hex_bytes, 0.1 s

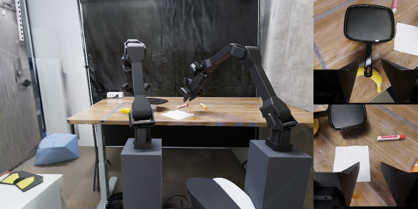R 190 217 1092, -37 83 41, 76 1 65, 49. L -108 197 1095, 27 90 35, 82 -3 -57, 54. Camera 301, 0 22 98, 100 1 0

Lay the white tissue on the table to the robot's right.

7FC7FA8188008008006B87F77FA80C8008008005ED
